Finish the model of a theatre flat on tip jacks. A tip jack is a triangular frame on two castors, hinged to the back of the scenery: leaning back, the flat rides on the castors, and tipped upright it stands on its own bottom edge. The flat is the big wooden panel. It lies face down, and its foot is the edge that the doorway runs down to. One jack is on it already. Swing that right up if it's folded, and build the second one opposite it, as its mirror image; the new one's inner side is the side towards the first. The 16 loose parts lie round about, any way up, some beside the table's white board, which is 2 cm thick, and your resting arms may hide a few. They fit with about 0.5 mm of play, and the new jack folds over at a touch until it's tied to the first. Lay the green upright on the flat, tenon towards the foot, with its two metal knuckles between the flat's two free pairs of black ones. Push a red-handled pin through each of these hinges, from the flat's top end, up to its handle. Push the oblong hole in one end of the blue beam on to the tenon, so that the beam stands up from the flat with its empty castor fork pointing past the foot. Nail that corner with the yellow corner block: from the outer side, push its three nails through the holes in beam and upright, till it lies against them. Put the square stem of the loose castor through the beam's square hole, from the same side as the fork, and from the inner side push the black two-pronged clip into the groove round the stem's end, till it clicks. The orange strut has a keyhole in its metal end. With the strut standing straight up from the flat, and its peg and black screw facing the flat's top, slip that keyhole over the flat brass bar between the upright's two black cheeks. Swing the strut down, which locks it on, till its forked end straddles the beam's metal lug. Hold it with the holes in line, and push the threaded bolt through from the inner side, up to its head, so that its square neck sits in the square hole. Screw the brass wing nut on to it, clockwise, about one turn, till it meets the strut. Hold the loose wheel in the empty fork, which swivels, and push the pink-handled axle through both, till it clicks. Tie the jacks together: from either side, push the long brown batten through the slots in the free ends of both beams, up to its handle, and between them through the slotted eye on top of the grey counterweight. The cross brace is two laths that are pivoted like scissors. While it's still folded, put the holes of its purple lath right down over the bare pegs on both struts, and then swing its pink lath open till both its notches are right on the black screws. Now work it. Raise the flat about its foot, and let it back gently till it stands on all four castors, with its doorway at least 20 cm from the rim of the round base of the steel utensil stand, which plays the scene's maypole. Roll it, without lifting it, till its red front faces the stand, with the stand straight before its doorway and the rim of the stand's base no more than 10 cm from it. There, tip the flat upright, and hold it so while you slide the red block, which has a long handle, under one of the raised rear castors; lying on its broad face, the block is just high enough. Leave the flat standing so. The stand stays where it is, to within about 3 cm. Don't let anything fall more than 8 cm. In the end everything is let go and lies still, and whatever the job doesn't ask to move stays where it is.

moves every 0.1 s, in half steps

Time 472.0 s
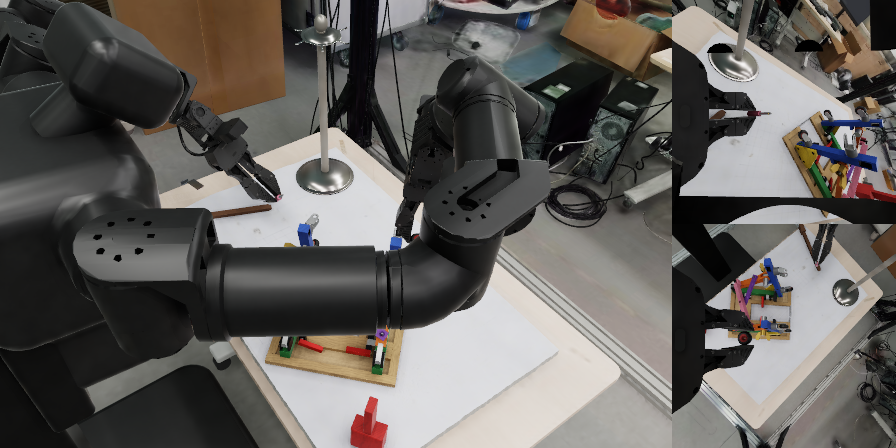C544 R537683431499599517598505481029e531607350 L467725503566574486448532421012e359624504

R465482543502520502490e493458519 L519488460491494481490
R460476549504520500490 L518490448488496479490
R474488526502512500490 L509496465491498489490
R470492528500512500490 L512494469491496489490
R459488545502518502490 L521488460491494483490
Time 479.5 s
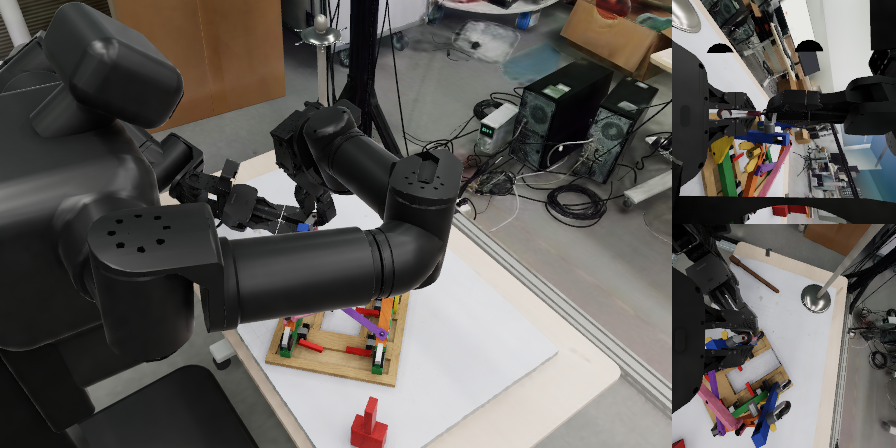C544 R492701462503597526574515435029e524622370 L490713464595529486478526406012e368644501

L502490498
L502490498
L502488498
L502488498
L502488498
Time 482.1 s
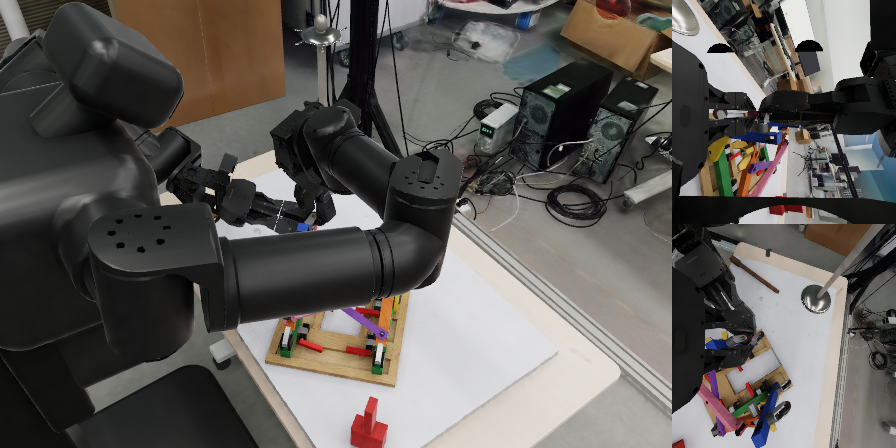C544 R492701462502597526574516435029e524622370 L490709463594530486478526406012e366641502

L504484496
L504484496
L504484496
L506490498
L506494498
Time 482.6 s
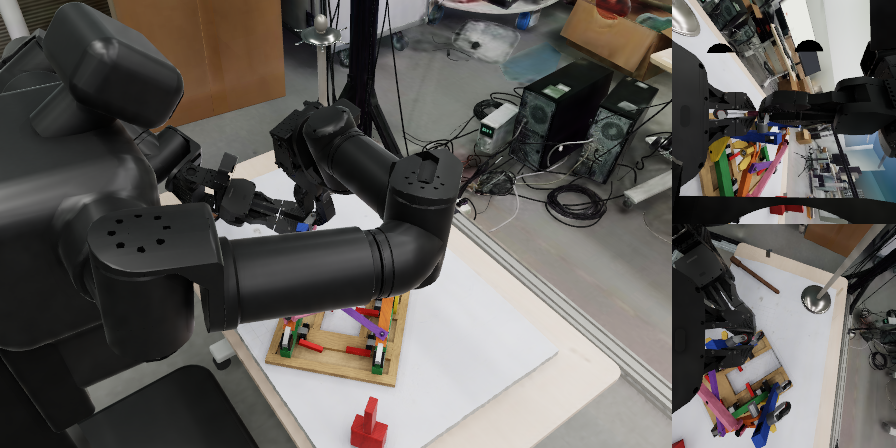C544 R492700462502597526574516435029e524622370 L489709464594530486478526406012e366641502

L506498500
L504504500
hold
hold
hold
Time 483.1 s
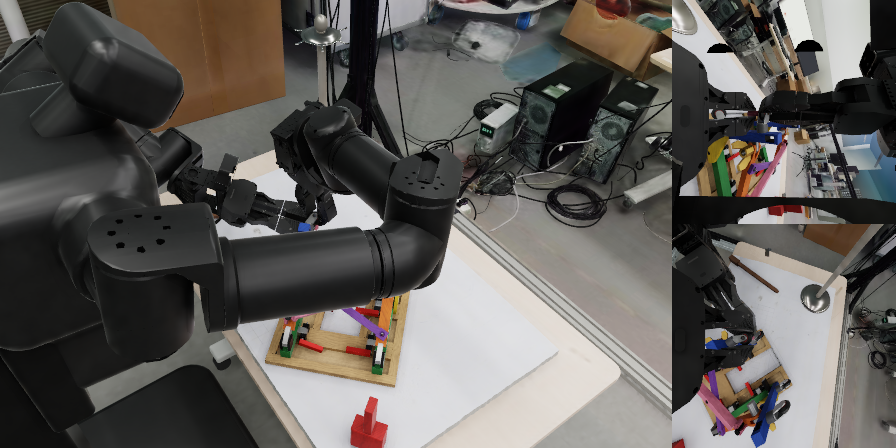C544 R492701462503597526574515435029e524622370 L490709464595529486478526406012e367642502

hold
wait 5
L500502502
L500506502
L500506502
L498504502
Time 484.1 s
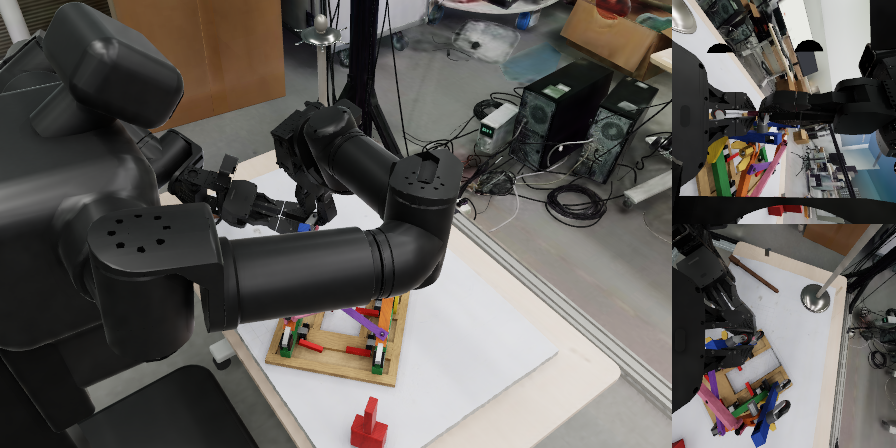C544 R492701462503597526574515434029e524622370 L490709463595528486478526406012e367643501

L498504502
L498504502
L498504502
L498506502
L498504502
L498504502
L498504502
L498504502
L498504502
L498504502
L498504502
R500500500500500500515 L498504502
R500500500500500500515
R500500500500500500513
R504500502500502500506
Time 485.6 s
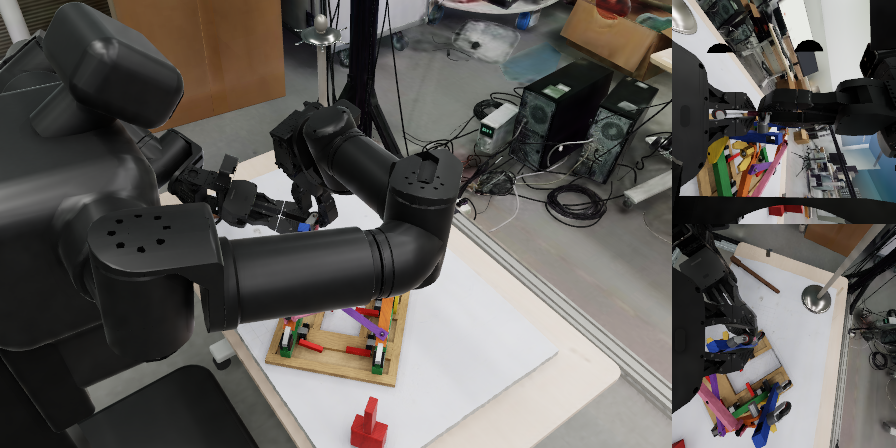C544 R492701462502597526574516435042e524622370 L490709464595528486478526406012e367643501

R504500502
R504500502
R504500502
R504500502
R504498500
R504498500
hold
R504498500
R504498500
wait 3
L500502500
L500506502
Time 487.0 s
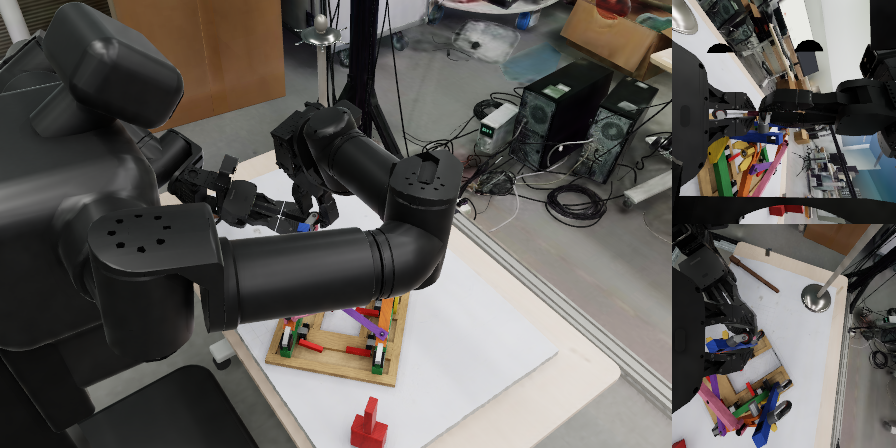C544 R492701461502597525574516434043e524622370 L490710464595529486478526406012e367643501

L502504500
hold
L502498498
hold
L502498498
L502498498
L502498498
L502498498
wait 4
L500494498
L500490496
R500482498 L500488498
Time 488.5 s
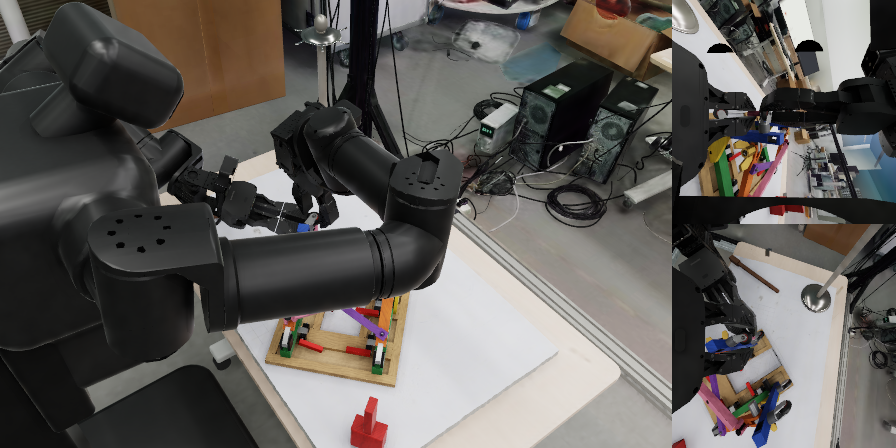C544 R492700461502597525574515434043e525622370 L490710464595529486478526406012e367643501

R500464494 L502486498
R500456494 L502486498
R500462494 L502488498
R500472496 L502488500
R500478498 L504488500
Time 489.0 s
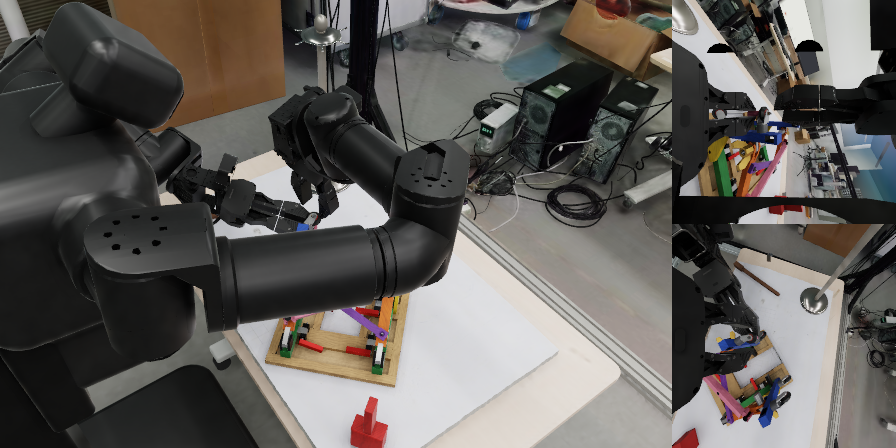C544 R492692459502597525574515434043e526618368 L490709463595529486478526406012e366642502

R498480498 L504490500
R498482498 L504490500
R500486498 L504490500
R500486498 L504490500
R500486498 L504490500
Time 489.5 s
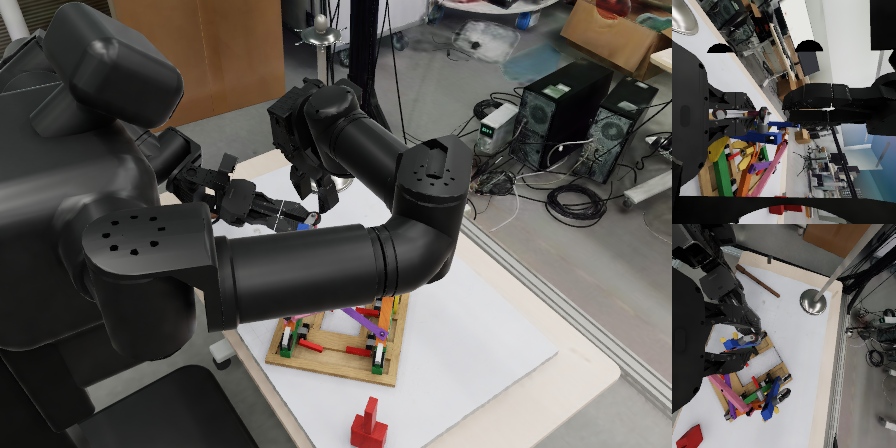C544 R492688459502597525574515434043e526616367 L490708463595529486478526406012e366641502

R498490500 L504492500
L502496500
Re500488502 L502498502
Re500488502
R502504498 L502496500
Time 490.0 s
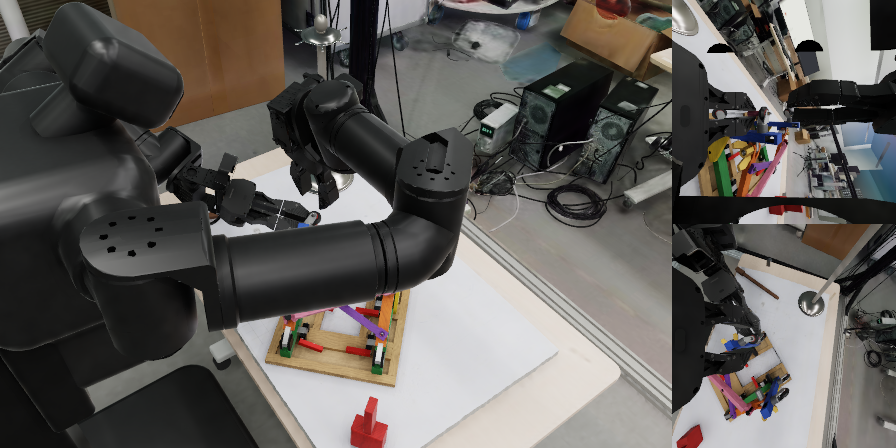C544 R492686459503596526573516434043e526615367 L490709463595529486478526406012e366641502

R498508496 L502496500
R498508496 L502496500
R498506496 L502496500
R498506496 L504496500
R498506496 L504496500
R498506496
R500506496
R500506498
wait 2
R519490481
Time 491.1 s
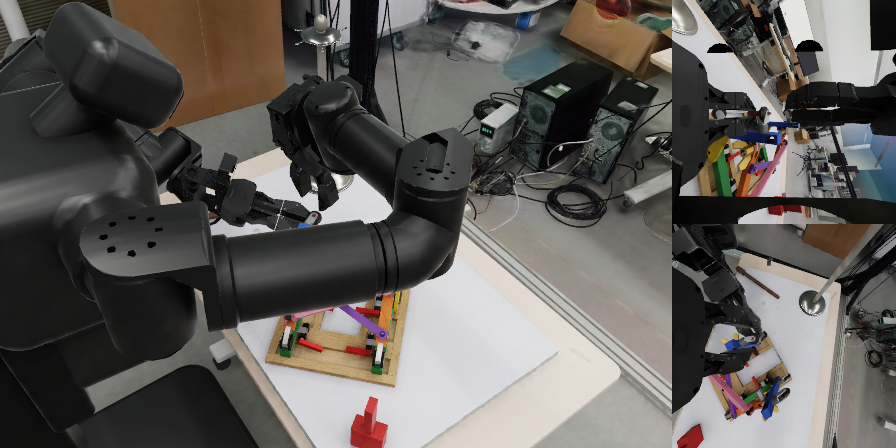C544 R492687458502597526574516434043e527614366 L490708463595529486478526406012e367642502

R537476461
R543472461
R541474461
R542480451
R539482455
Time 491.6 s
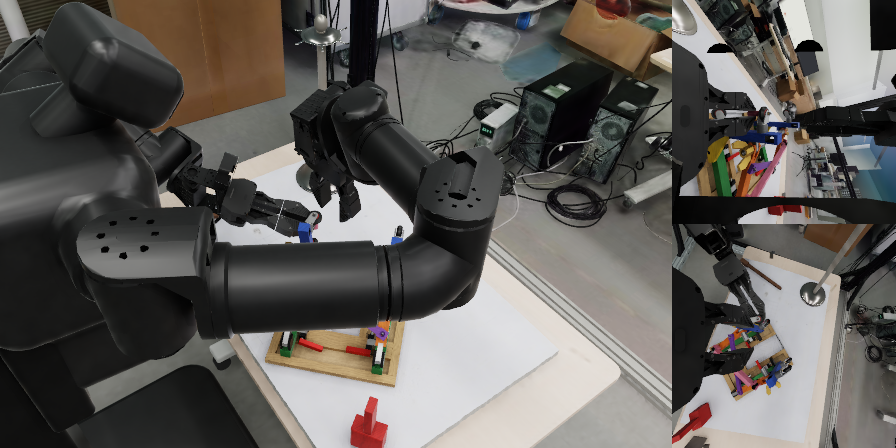C544 R502683446502597525574515434043e531612353 L490708463595529486478526406012e366641502

R535490453 L496500500503496510490
R534496447 L494500500506494520490
R534498451 L494496498505496518490
R532500449 L494498498503496518490
R534502443e499512432 L492498501504494522490
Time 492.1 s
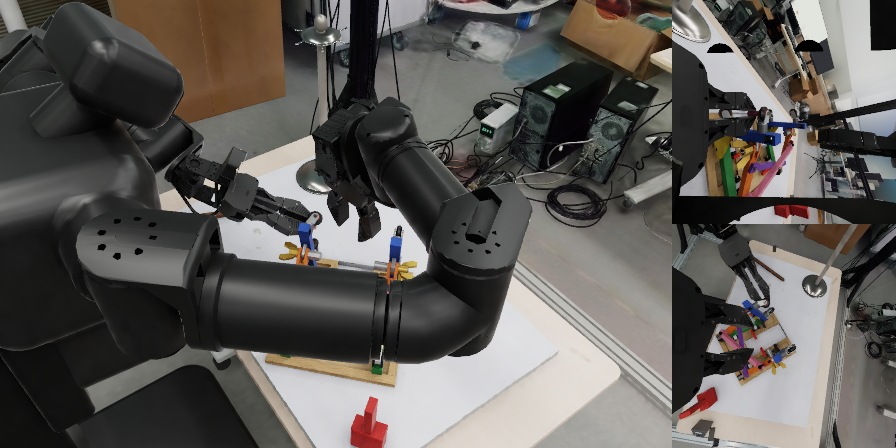C544 R510683433502597525574515434043e532611338 L489709464590544491478525406012e365637503

R534502447e497512438 L492496501506494520490
R527502456 L494496498505496516490
R525500460 L496496498505496514490
R523500464 L496496500505498514490
R520498472 L496496500503498510490
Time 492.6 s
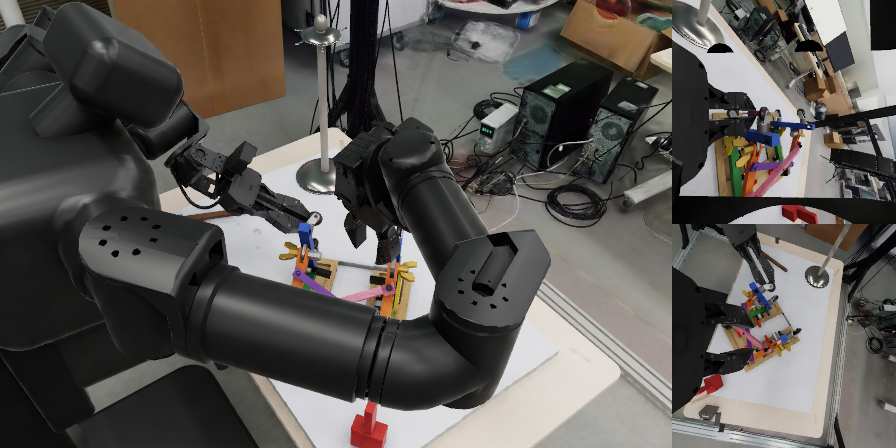C544 R517684422502597525574515434043e531612326 L488708464583556496479526406011e366634504

R514498479 L496496500503498508490
R509498489
R504496498 L496496500505496514490
R502496502 L492500501506494526490
R502496502 L496490498508494527490
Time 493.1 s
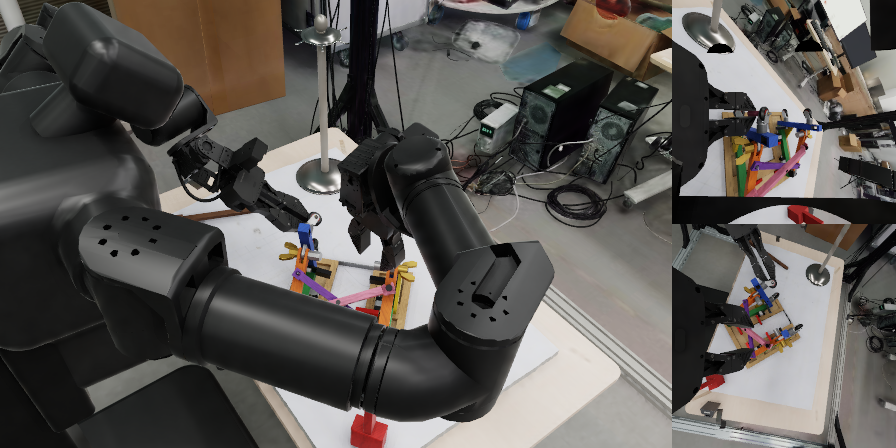C544 R518684419502597525574515434043e530612323 L486708464573568502479525405011e370634505

R502496502 L494492500508494527490
R502496502 L494490500508494527490
R502496502 L496490500508494527490
L500490504510494527490
L500490506510494527490
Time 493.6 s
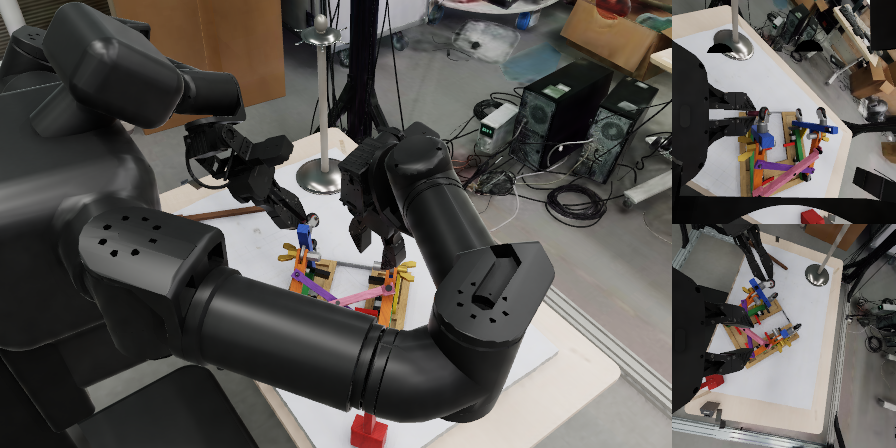C544 R519684419502597525574515434043e530612323 L483706463552585511479525405011e386637507

L500492506508494527490
L498494506508492529490e584510492
L498498506505496518490e550508492
L502502506
L498504506
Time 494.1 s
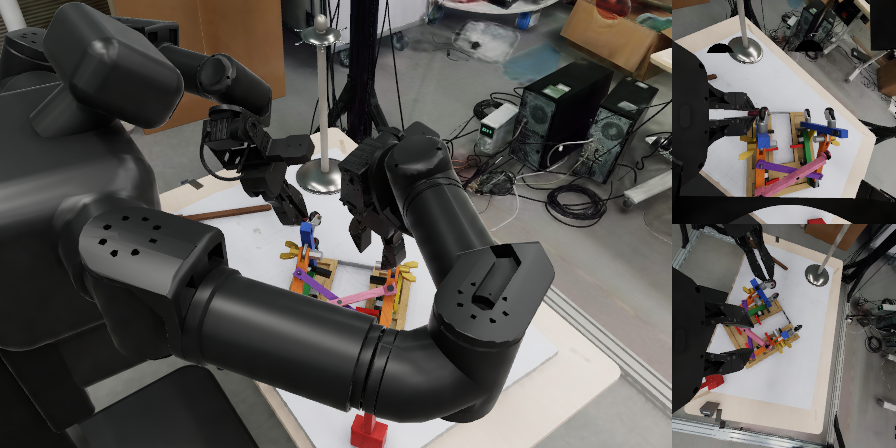C544 R519684419502597526574516434043e530612323 L484705463539591515479525405011e400639507

L496504504
L494504504
L494504504
L496504504
L496504502
L496504502
L496504502
L496504502
L494504502
L496504502
L496502502
L496502502
L496504502
L496502502
L500502502
L502500500
L502498498
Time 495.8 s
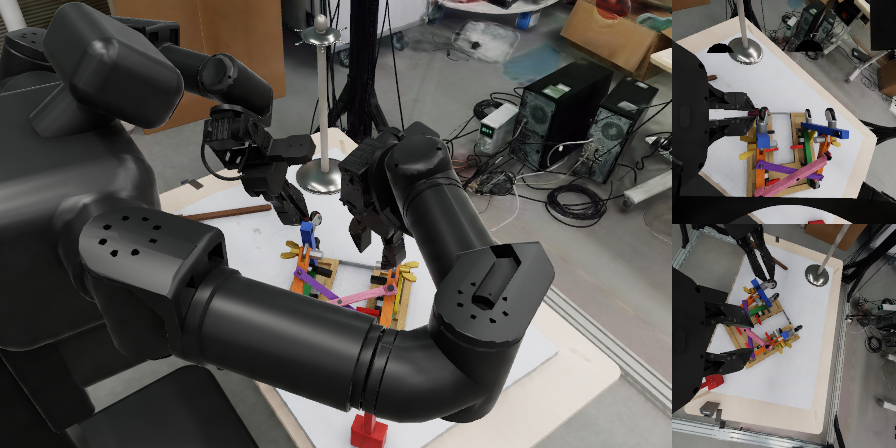C544 R519684419502597526574516434043e530612323 L484705464538591516479525406011e400639507

L502498498
hold
L496502500
L496504500500500502516
L496504498500500502516
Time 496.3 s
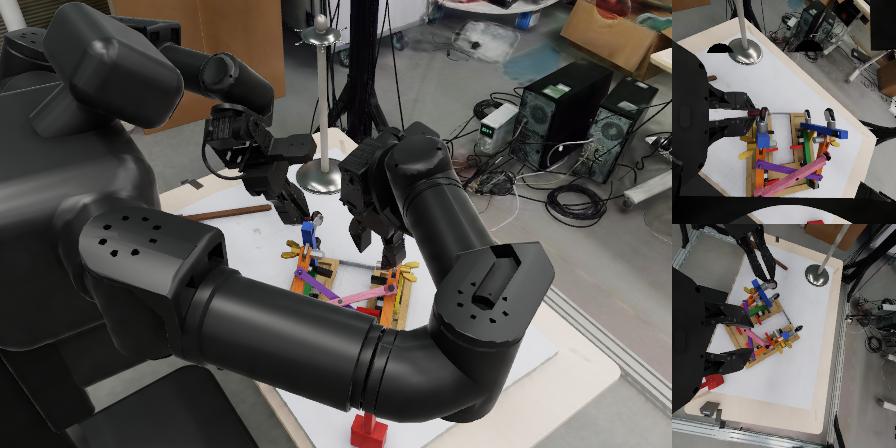C544 R519684419502597526574516434043e530612323 L485704464538591516479526406017e401638507

L496502498500502500513
L492506499500502502506
L492508499
L490508499
L490508499
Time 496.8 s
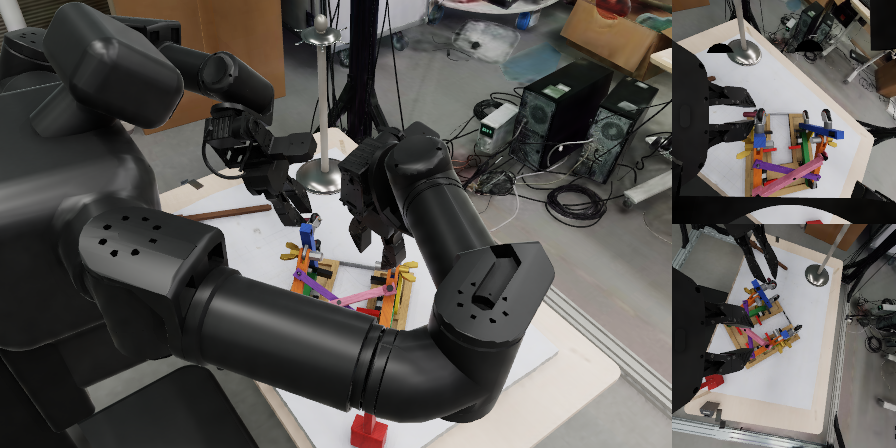C544 R519684419502597526574516434043e530612323 L485704464539591516479526406026e401638507

L492508499
L492508499
L492508499
L492508499
L492508499
L494506498
L496506500
L496504500
L498502500
hold
L498502500
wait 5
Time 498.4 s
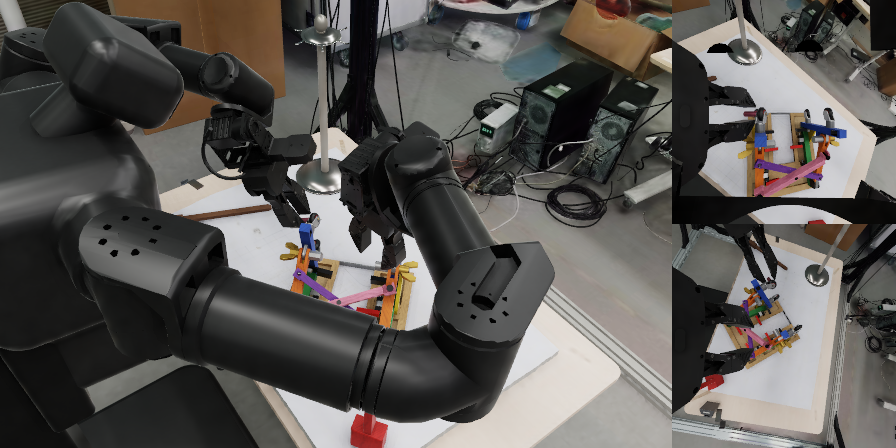C544 R519684419502597526574516434043e530612322 L484704464538591516478526406026e401638507

R525488488502500498540 L488476495
R548476476502502498540 L475448490
R568466473504506496540 L479430490
R543476487504504498523 L490454497
R543478483502504498511 L500482502
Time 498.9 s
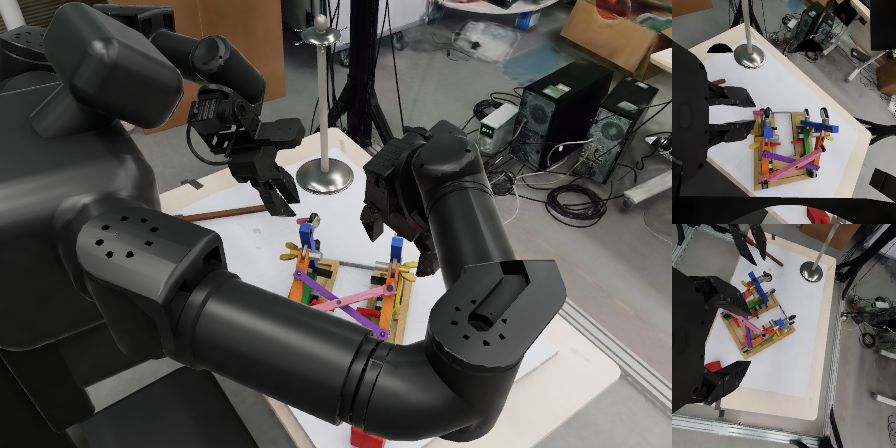C544 R528679414504596527573515434091e529610316 L480695462538591516478525406026e400633508

R552476472502504498500 L502496502e500478506
R566470467504506498500 L502496500e500476506
R541480481 L502496504
R538490471504504496500
R541498455506504496500
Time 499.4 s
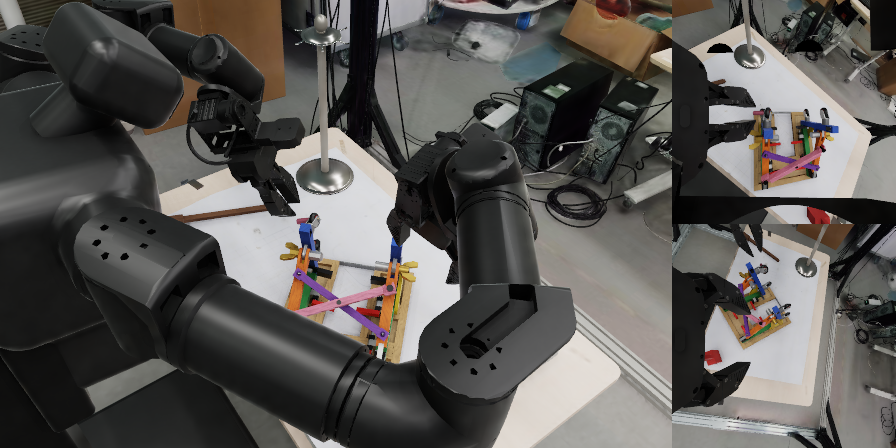C544 R539675406507595529572516432092e526609310 L480695462538591516478525406026e400630509

R552498442506508496500 L502496500
R529498466 L502496500e500482504
R523506462504504498500 Le500482504
R524512448504504498500 L502498504
R531516431504508498500 L502498500
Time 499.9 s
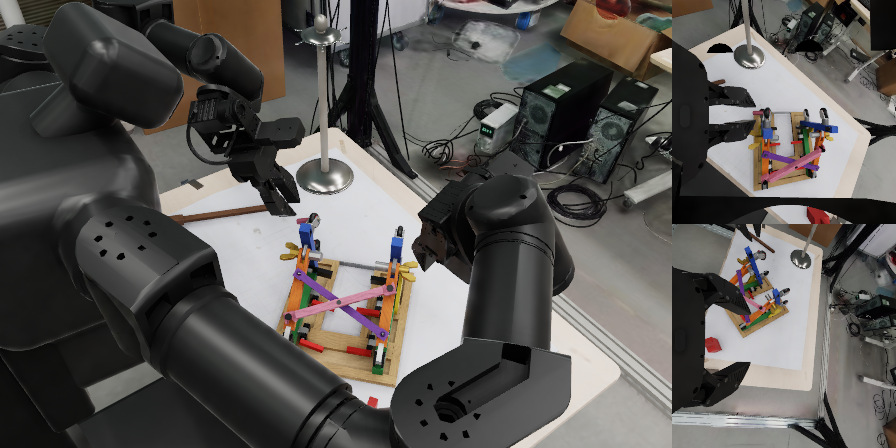C544 R547677394510594533570517430092e520609298 L480695462538591516478525406026e400628509

R517510461504504498500 L500498500
R505514458502504498500
R496520446504504498500
R499524430504508496500 Le500486502
R497516456 Le500484504
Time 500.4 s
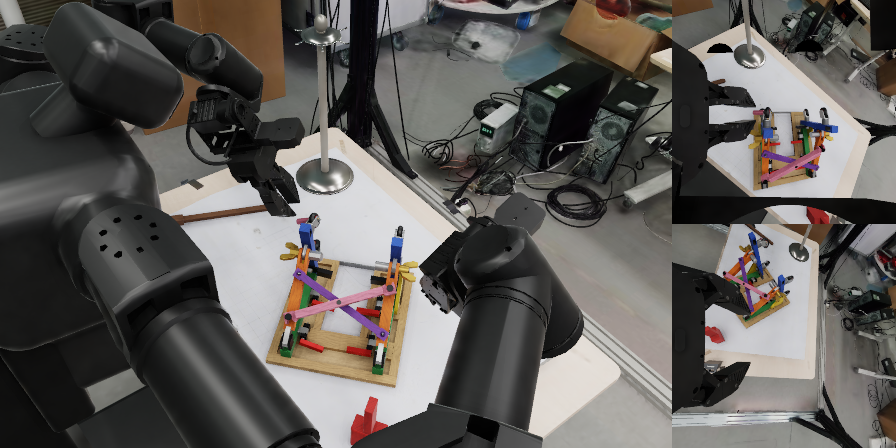C544 R549681382515592535567517428092e511610287 L480695462538591516478525406026e400628510

R487518457502502500500
R480526447504502500500
R477534430504506498500
R481524457
R481526457500504502500e458482473
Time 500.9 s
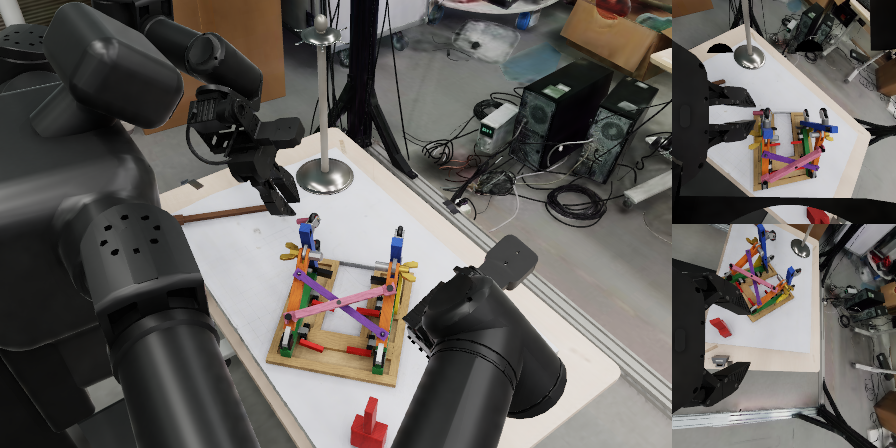C544 R546685370518591538566517427092e499610276 L480694462538591516478526406026e400627510

R480532447502504500500e443476466
R479538429502506498500
R485524459
R483530459500504502500 Le500488502
R482538451504504498500 Le500486502
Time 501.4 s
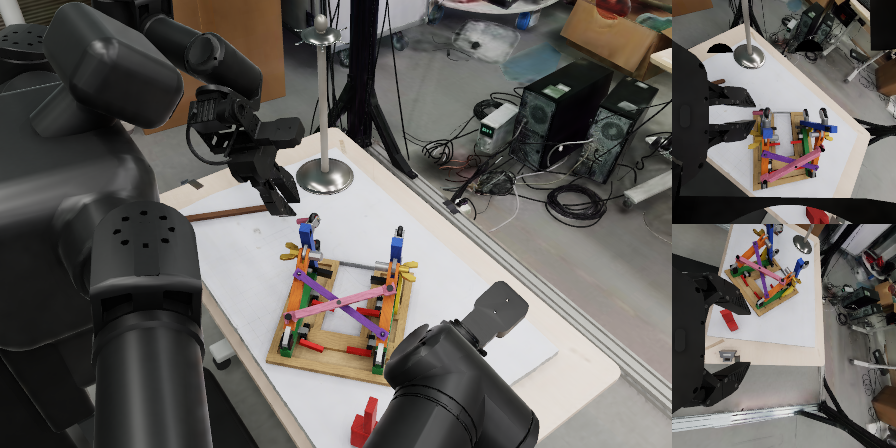C544 R543692357522589540564518426092e485606269 L480694462538591516478526406026e400626510

R477546436504508500500
R479532459
R483532461502504500500
R484540453504504498500
R477550438502506502500
